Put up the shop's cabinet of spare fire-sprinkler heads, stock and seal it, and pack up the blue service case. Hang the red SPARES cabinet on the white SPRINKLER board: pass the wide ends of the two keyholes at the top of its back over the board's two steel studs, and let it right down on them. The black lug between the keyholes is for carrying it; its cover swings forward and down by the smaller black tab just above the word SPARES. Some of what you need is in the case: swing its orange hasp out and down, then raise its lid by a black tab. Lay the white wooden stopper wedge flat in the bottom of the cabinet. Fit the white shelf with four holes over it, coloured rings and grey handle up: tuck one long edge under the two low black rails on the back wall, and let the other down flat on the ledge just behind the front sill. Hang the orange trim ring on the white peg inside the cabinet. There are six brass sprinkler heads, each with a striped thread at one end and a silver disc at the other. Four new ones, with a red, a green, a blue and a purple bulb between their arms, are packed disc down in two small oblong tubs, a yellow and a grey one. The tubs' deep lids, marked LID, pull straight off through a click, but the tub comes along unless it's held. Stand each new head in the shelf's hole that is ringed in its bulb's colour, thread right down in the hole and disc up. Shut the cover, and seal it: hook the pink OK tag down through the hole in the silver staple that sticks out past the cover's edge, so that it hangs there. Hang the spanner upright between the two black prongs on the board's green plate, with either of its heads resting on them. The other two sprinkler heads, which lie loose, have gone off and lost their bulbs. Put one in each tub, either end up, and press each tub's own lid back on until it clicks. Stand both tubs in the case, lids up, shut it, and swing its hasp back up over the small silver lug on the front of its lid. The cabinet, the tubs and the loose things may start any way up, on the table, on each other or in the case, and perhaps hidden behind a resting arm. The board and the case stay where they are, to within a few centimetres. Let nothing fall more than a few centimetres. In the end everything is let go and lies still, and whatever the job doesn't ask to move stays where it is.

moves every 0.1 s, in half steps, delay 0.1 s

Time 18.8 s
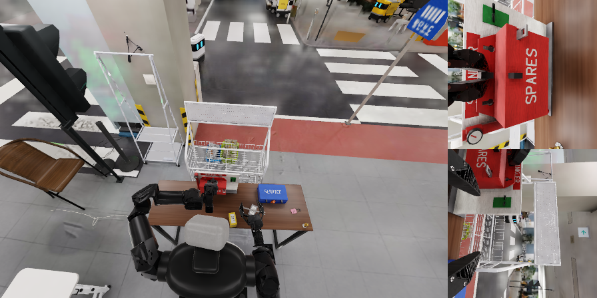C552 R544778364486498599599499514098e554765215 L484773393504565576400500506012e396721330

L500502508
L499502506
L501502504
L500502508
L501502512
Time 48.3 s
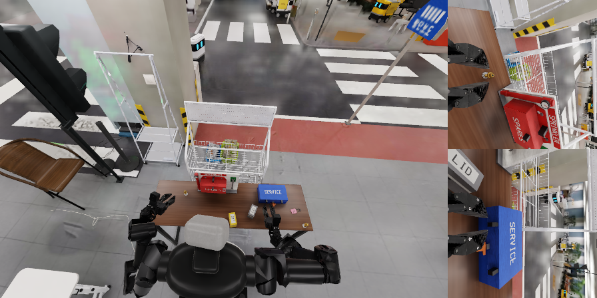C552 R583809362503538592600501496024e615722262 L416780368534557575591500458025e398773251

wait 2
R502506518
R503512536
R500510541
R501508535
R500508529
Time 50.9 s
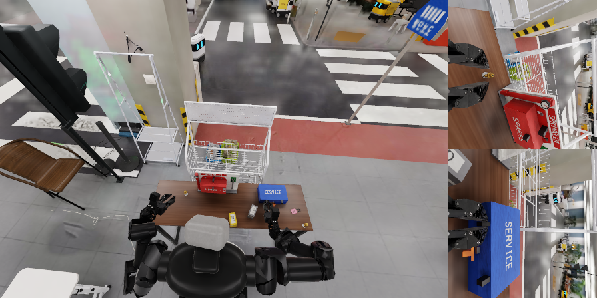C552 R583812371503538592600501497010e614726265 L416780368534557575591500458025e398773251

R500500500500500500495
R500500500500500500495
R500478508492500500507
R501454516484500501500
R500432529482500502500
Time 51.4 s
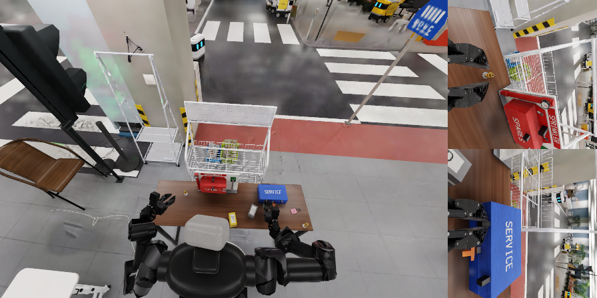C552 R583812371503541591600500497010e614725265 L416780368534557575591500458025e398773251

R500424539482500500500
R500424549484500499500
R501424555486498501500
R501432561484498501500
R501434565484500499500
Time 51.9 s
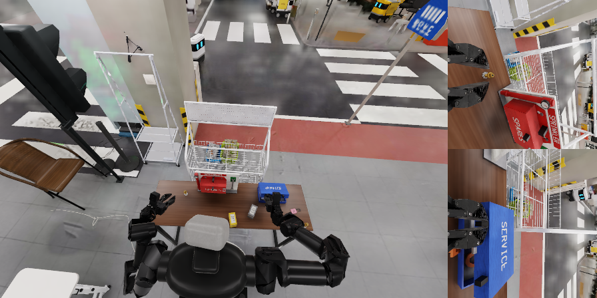C552 R584799378502559581600501497010e617712264 L416780368534557575591500458025e398773251

R503440573485500499500
R503450573485500499500
R503462575484500501500
R503470573482500502500
R503480573480500500500
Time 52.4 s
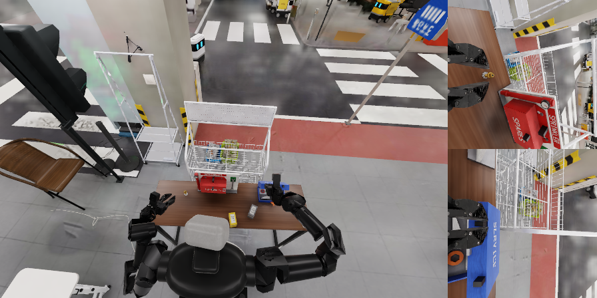C552 R584788395502574568600501497010e614714278 L416780368534557575591500458025e398773251

R501488573480500500500
R501498573480500502500e444520606
R500504569480502502500e432510606
R500508557482502502500
R499510543486500501500
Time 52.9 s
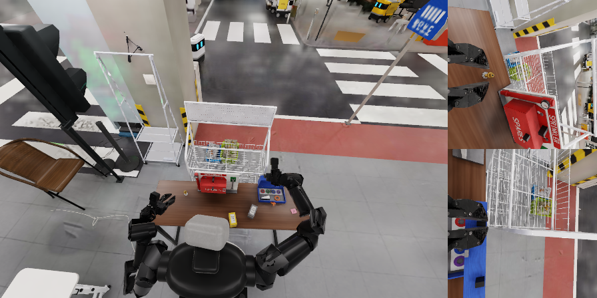C552 R585787412501585553600500497010e602718302 L416780368534557575591500458025e398773251

R499510533490500500500
R498510527490500500500
R497506515494500501500
R497502505
R496502501
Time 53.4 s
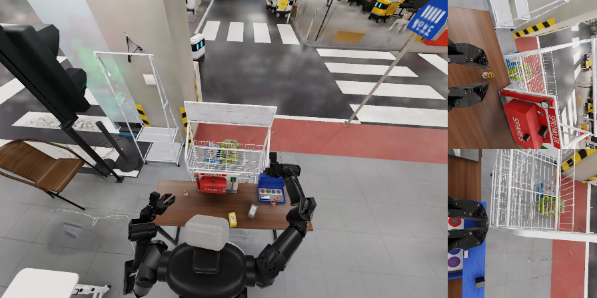C552 R586789418501589546600500497010e592715314 L416780368534557575591500458025e397773251

R496502501
R496502501
R496502501
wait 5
R498500498500500500516 L502482500502510510500
R498500498500500500516 L504466501504518520500
R500500500500500500513 L524472515509530531500
R506500499500500498505 L545488527510538539500
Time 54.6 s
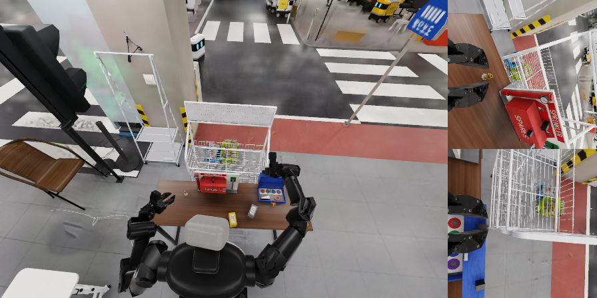C552 R584789419500589546600501497022e592715314 L417776369535559573586510450025e390769254

R507486492 L558500531509540543500
R505470485 L560504534509542545500
R503462485 L563504536511544545500
R503462487 L561504536512542547500
R503476493 L560504534510542547500e447410599
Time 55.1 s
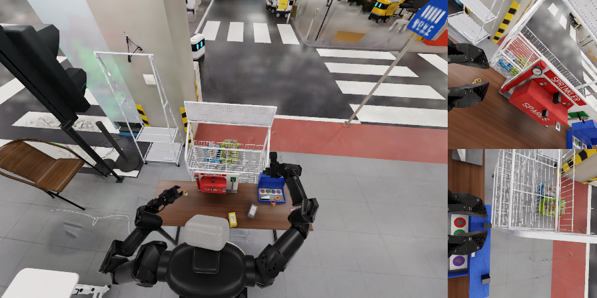C552 R585784415501589546600500497024e593714312 L431775377536566566553544427025e372754268

R504488499 L560502534509542545500
R502496500 L556502535511542545500
R502496500 L560504530511544545500
L558504523510542547500
L559504516510542547500
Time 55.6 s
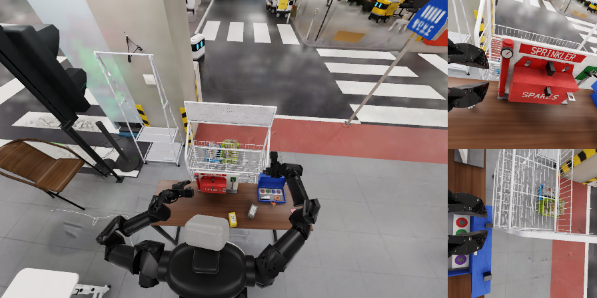C552 R585782415501589546600500497024e595714311 L445775386531573561501564423025e367738291

L562504505509544545500
L557504500509542545500
L556502492511542545500
L556502486511542545500
L556502482511542545500
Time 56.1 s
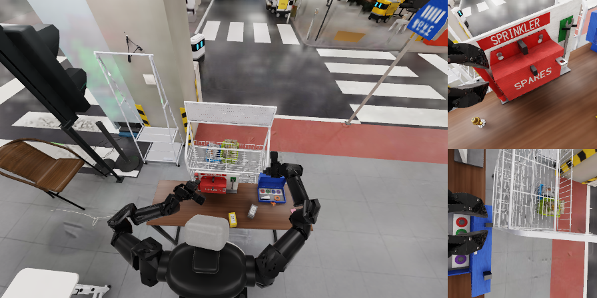C552 R585782415501589546600500497024e595714311 L459775386522578558447560439025e374734306

L557502480511542545500
L555500480509542545500
L555500480509542545500
L554498483513542544500
L555500480511542545500
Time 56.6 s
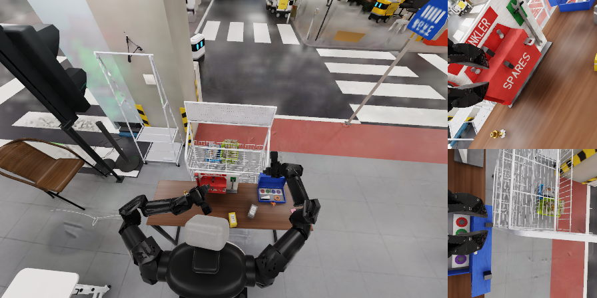C552 R585782415501589546600500497025e595714311 L473775381511580559410534471025e384731318

L547502482511540543500
L542502487510536539500
L523514493508526529500
L510520500506520521500
L500516502502512512500e506484509
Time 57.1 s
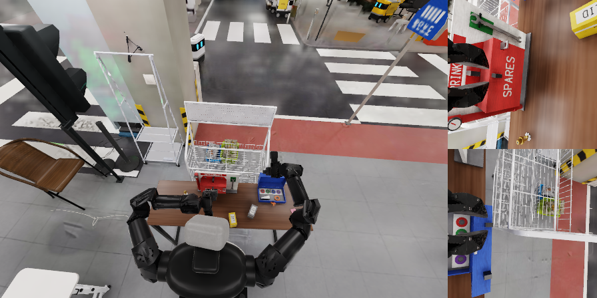C552 R585782415501589546600500497025e595714311 L482777377505577564400504502025e394727327

L502504502501504504500e504486507
hold
hold
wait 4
L502516510
L503530522500502502500
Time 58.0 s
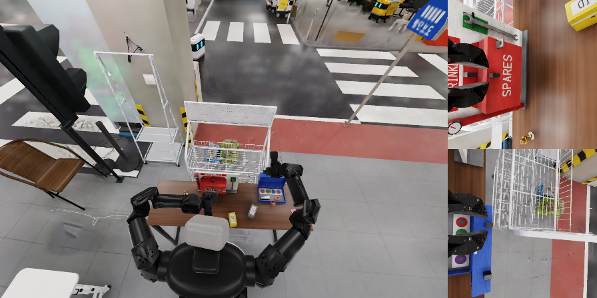C552 R585782415501589546600500497025e595714311 L483779378504576564400501506025e394725328

L501534524
L500530520
L501524514
L501524512
L501514506
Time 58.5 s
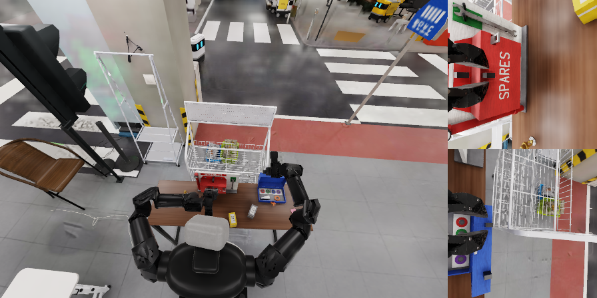C552 R585782415501589546600500497025e595714311 L483785383504576564400500506025e396726328

L500508500
hold
hold
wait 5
L500500500500500500495
L500500500500500500495
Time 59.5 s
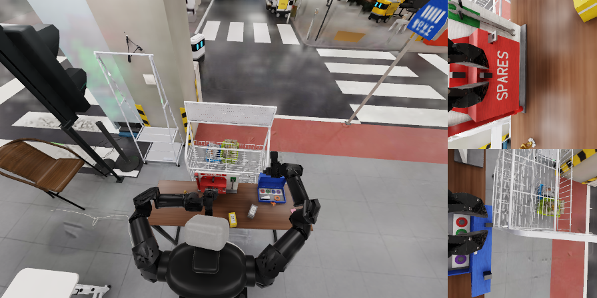C552 R585782415501589546600500497025e595714311 L483786384504577564400500506025e396727328

L500500500500500500495
L500500500500500500495
L500500500500500500495
L500500500500500500495
L500500500500500500495
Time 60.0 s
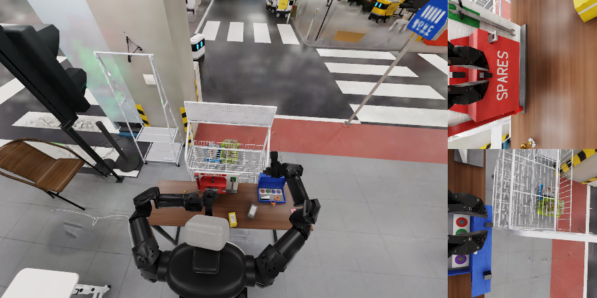C552 R585782415501589546600500497025e595714311 L483786384504577564400500506018e396727328

L500500500500500500495
L500500500500500500495
L500500500500500500495
L500500500500500500495
L500500500500500500495
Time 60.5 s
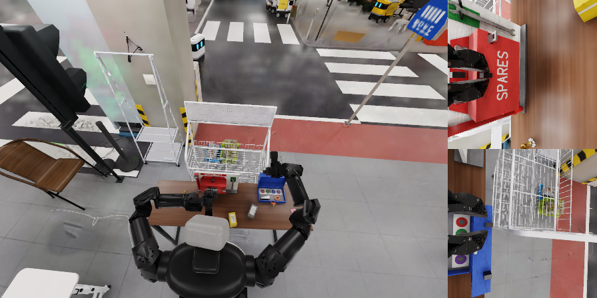C552 R585782415501589546600500497025e595714311 L483786384504577564400500506011e396727328

L500500500500500500495
L500500500500500500495
L500500500500500500495
L500504480514500499508
L498510460526500499500
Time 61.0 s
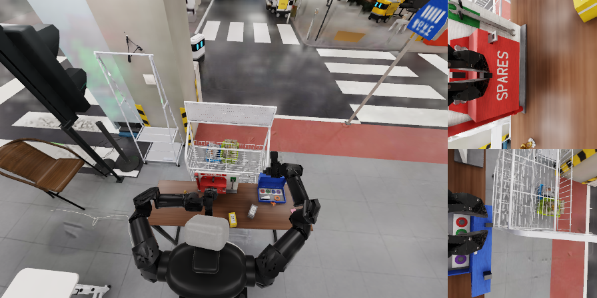C552 R585782415501589546600500497025e595714311 L483786383504575566400499506010e396728327

L497528435530502498500
L495540429532502497500
L493558428532500497500
L494566434532500497500
L494578444531500500500
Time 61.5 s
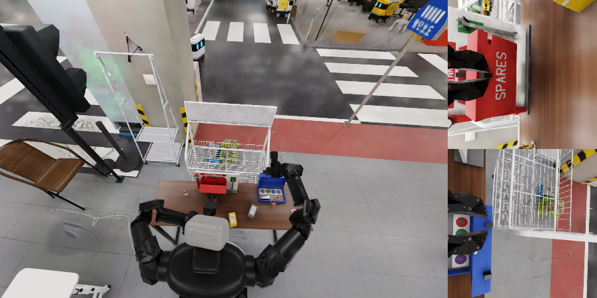C552 R585782415501589546600500497025e595714311 L483791371506548587400501506010e395743319

L494582452531500500500e514590432
L495586466533500499500e520590422
L495588475533500499500
L496578489531498500500
L495568497527498501500e542558438
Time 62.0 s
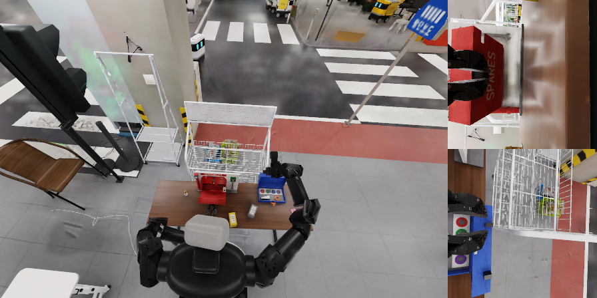C552 R585782415501589546600500497025e595714311 L482808363507518598400501507010e401762305

L496552503521500502500e535548444
L493542506516498501500
L495522505508498500500
L496512503
hold
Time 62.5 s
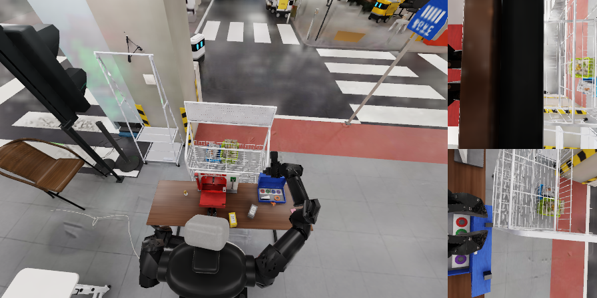C552 R585782415501589546600500497025e595714311 L482817363507503600400499507010e409771295

hold
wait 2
L498502500500500500516
L498500500500500500516
L498500500500500498513
L500498500500500498506
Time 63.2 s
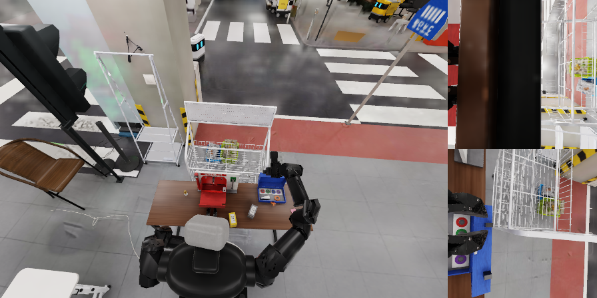C552 R585782415501589546600500497025e595714311 L482817363507503600400499507022e409771295

hold
hold
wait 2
L499500484
L497500468
L498502460
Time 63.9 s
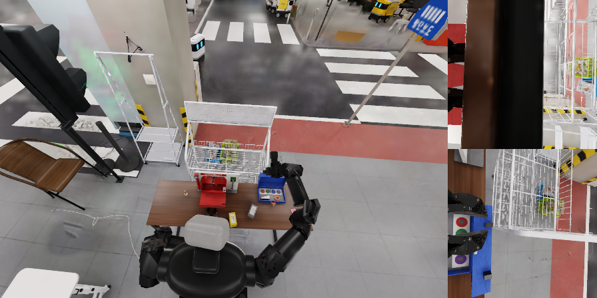C552 R585782415501589546600500497025e595714311 L481817362506503600400500506026e408772295

L498502462e488512464
L499500478e490510470
L498504490
hold
hold
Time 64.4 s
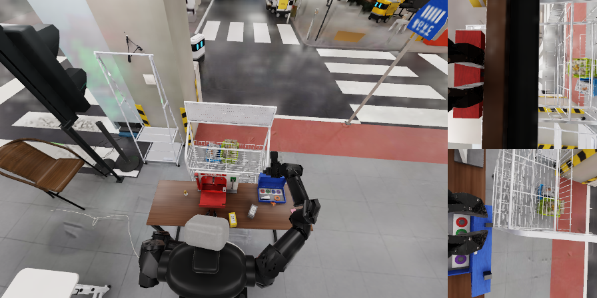C552 R585782415501589546600500497025e595713311 L481817356507503600400500507026e406773290

hold
R499510478498488498500
R501518455498474498500
R505534425495456495500
R503542407494446493500
R500546402492442491500
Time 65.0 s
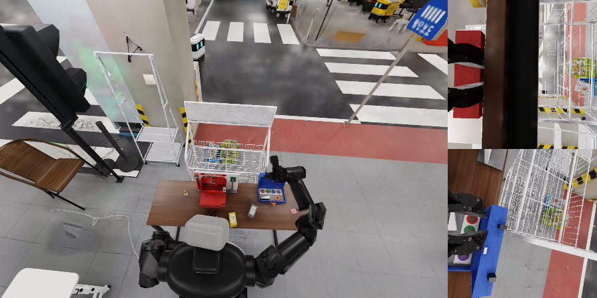C552 R585786405492589544598499520025e601713304 L481817356507503600400500507026e406773290

R501546406492438491500
R499546425492438493500
R504544440494438493500
R504544450494438493500
R506546452492440491500
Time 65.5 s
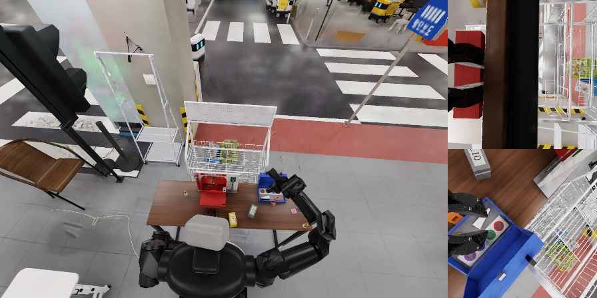C552 R586796387477592531572495569025e610711291 L481817356507503600400500507026e406773290

R508546461492440491500
R511546467492440493500
R516546487492442493500
R516548501492442493500
R515544513494446493500e459542560
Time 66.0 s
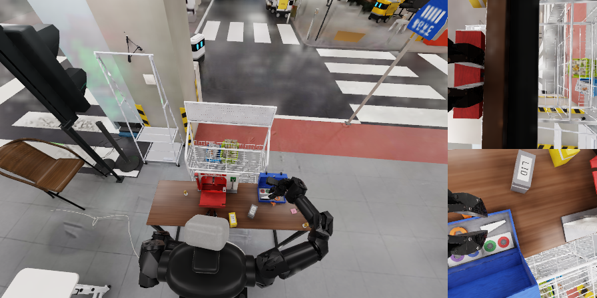C552 R588806380471595511524496597025e608714292 L481817356507503600400500507026e406773290

R519542514494450493500e448546566
R511536514495462495500
R513526512495472495500
R509514506498486498500
R506508501
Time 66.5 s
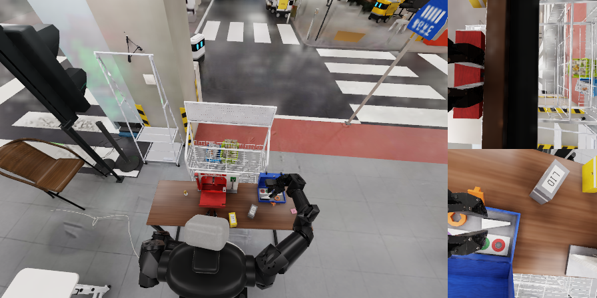C552 R590814384474597497487499599025e598722306 L481817356507503600400500507026e406773290

R504504497
hold
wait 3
L500464500499498496500
L498428500498496492500
L495390507497494484500
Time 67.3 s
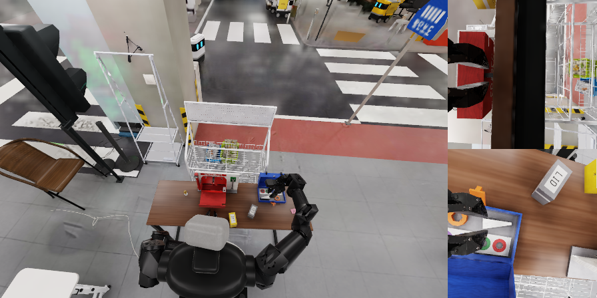C552 R591815384474597497487499599025e597722307 L481813355506504600400501506026e405772290

L492370510495494478500e449482488
L479390519492488461500e459494468
L458424525487482448500
L450462533486480444500
L448484535486480444500
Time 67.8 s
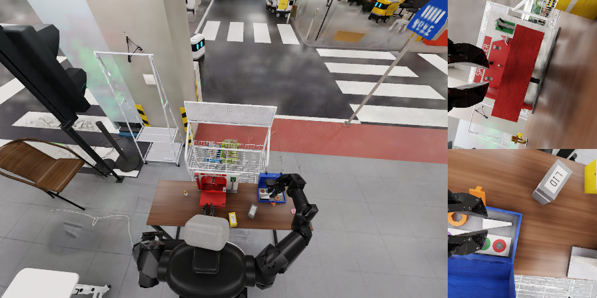C552 R591815384474597497487500599025e597722307 L476790360498511599405532495026e396769288

L448500535487480446500e497510466
L447500538487480446500e497510464
L446504536484480444500
L451498537486480444500
L450496535487480446500
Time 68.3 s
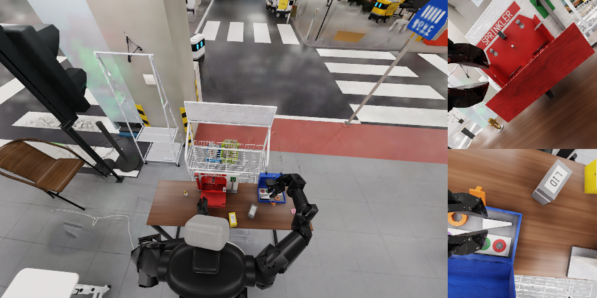C552 R591815384474597497487500599025e597722307 L463789369491527596435571474026e395770283

L448496533487480446500
L447494530489480445500e486494493
L448490527489480445500e483494489
L448490515486480444500
L447484509489480445500
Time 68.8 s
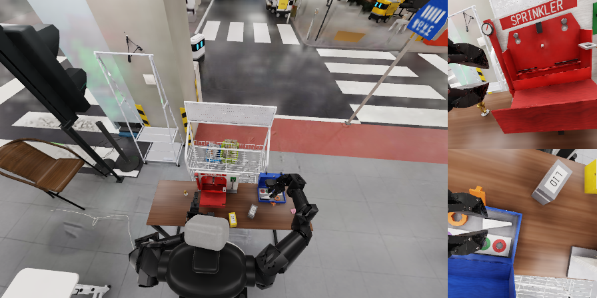C552 R591815384474597497487500599025e597722307 L451790376492544589482588455026e392769282

L449482500489482445500
L450482494488482443500e469492449
L449476488488482443500e475502421
L443478481486480444500
L441472482489478445500
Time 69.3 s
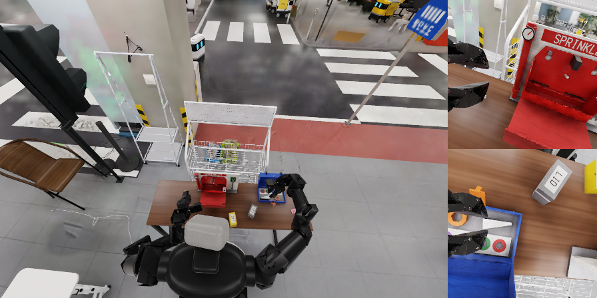C552 R591815384474597497487500599025e597722307 L439788375504557582534577445026e386767272

L439472484489478445500e528520398
L439474484489478445500e555530401
L433478483489478445500
L433478483489478447500
L432478486487476448500
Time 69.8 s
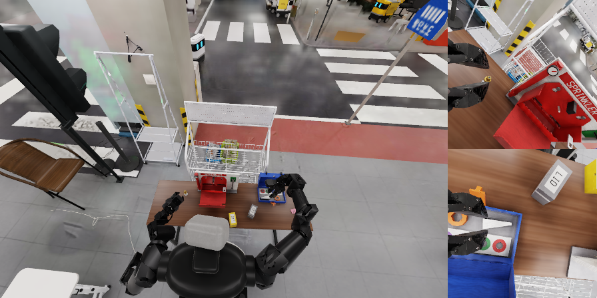C552 R591815384474597497487500599025e597722307 L426784370521561576574542447026e395772253

L443478490490480451500
L452480494491482455500
L469488496493484465500
L486490503494488473500
L500496502497496484500
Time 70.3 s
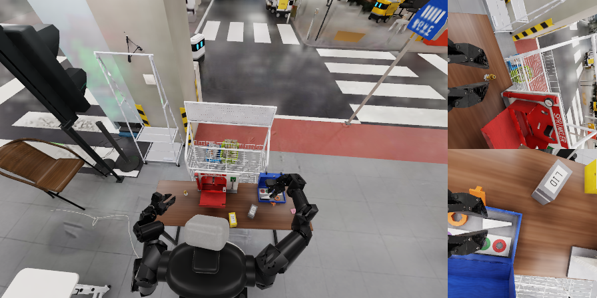C552 R591815384474597497487500599025e597722307 L416781368532559575590507456026e405777252

L498496502
hold
L502496502
L504498501
L504498501
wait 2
R496520499
R489538498
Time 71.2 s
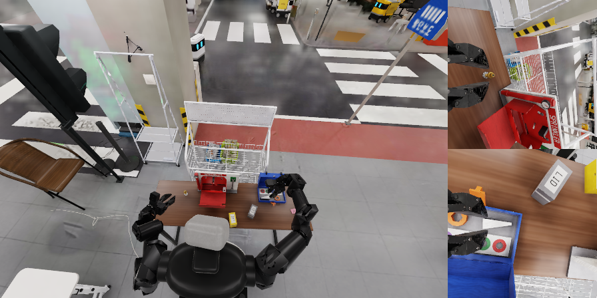C552 R590815384474597497487499599025e596723307 L416780368534557574591500458026e406777254

R487544495
R489538496498502498500
R491530498
R493524497
R500514498
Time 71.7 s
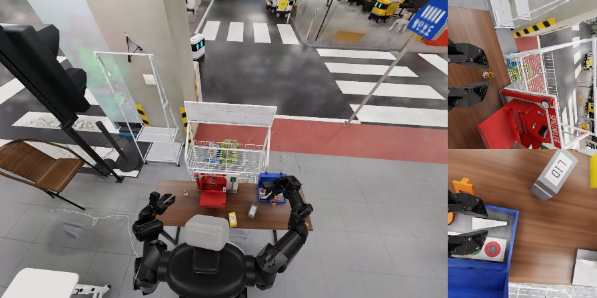C552 R587824383474597497488500599025e593727309 L416780368534557574591500458026e406777254

R502506500
hold
hold
hold
R500500500500500500475
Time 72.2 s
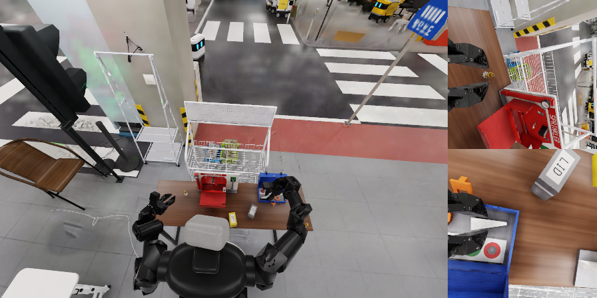C552 R587825383474597497488500599025e593727309 L416780368534557574591500458026e406777254

R500500500500500500475
R500500500500500500481
R500500500500500500481
R500500500500500500481
R508498500500504500490
R519498502500508500490
R525498503500512500490
R523500503500512500490
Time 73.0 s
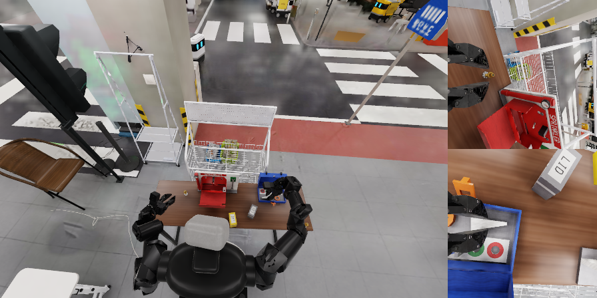C552 R589825383474597497491500600019e593727309 L416780368534557574591500458026e406777254

R513500501
R506500501
hold
hold
hold
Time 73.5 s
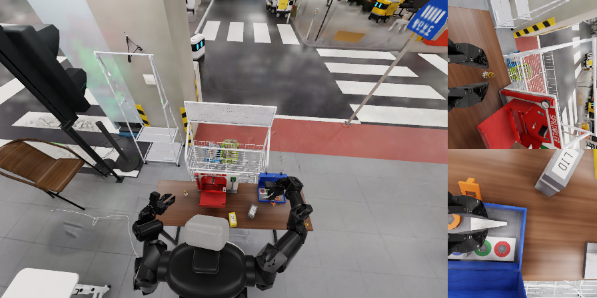C552 R592825384474597498495500600019e593728309 L416780368534557574591500458026e406777254

hold
R500500500500500500514
R500500500500500500509
R500500500500500500507
hold
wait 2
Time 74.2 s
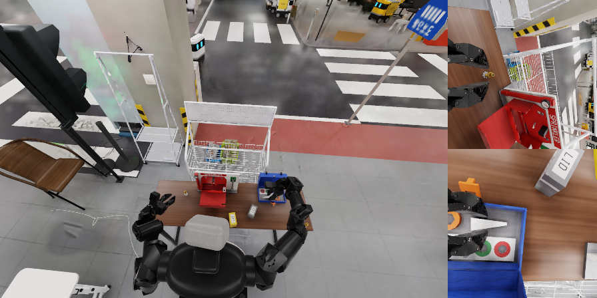C552 R592825384474597498495500600026e593727309 L416780368534557574591500458026e406777254

hold
R506480501
R510460500
R513452503
R507454505
R503472505
R501488504
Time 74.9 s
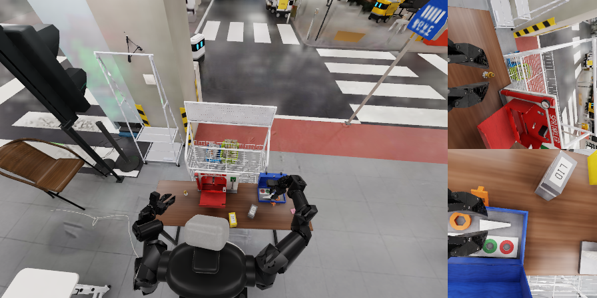C552 R594817383475597498495501600026e597724306 L416780368534557574591500458026e406777254

hold
hold
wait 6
R497484484500514500540
R493470467500528500540
R489452445500544500540
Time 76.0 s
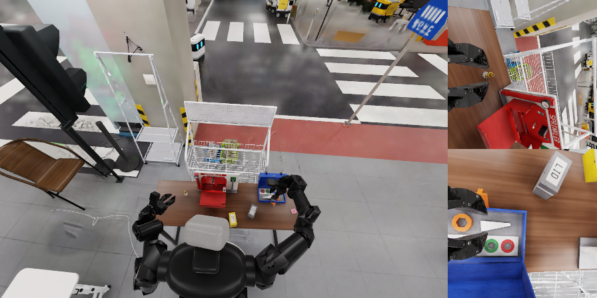C552 R594815382475597500503501600043e600721302 L416780368534557574591500458026e406777254

R478444435502554500535
R479448439502556500524
R480458451500556502514
R482476473500560500506
R490490490502560498500
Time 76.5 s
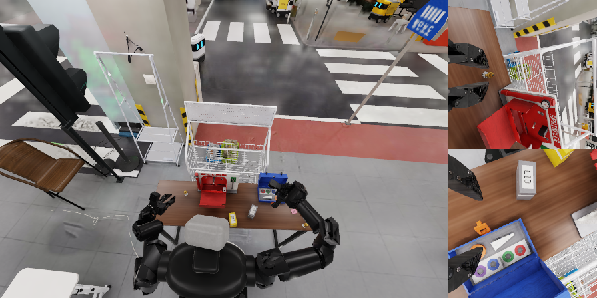C552 R592804369478597513553501585087e613712283 L416780368534557574591500458026e406777254

R487500499500560500500
R491504498500560500500
R496522519500560498500
R502540536498562498500e475552544
R500558547498558500500e466564550
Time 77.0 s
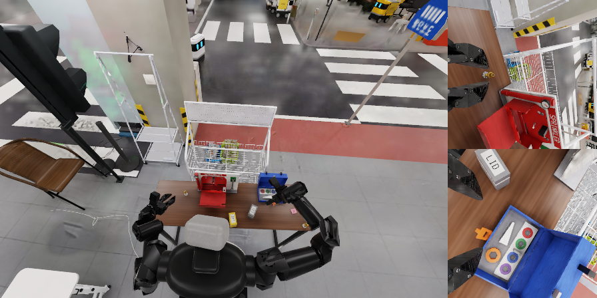C552 R590806371489597524590499544087e611714286 L416780368534557574591500458026e406777254

R498566549498556502500
R502558540498546502500
R503544532498534500500
R505524515498518500500
R499510504
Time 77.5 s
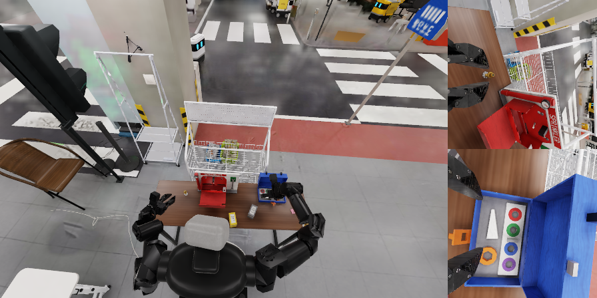C552 R590817381499597526600500507087e604726296 L416780368534557574591500458026e406777254

hold
hold
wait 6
R499520506
R501540512
R498548509
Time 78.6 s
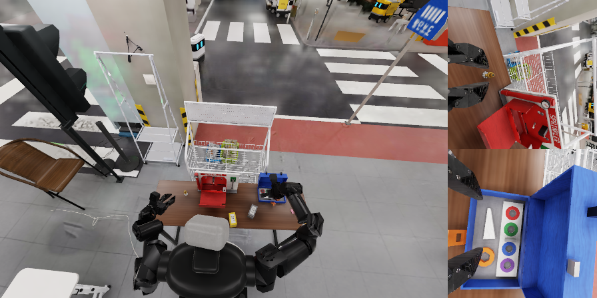C552 R590820383498597526600500505087e602727297 L416780368534557574591500458026e406777254

R499542506
R499532504
R499528504
R500518500
R500508498
